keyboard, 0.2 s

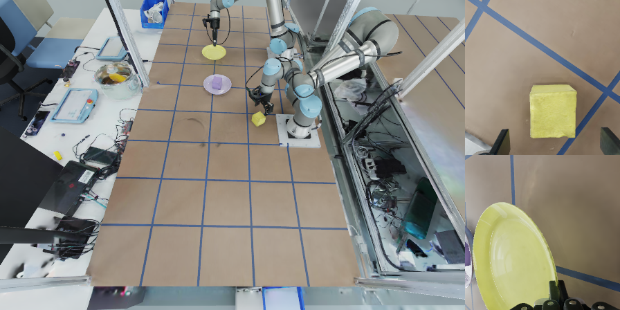R -95 947 1538, -1 73 -68, 1 68 73, 4. L 214 903 828, 0 100 0, -57 0 82, 87. Camera 1013, 4 87 50, 100 -5 0

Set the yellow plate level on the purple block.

R> d5 r10 s53 x4
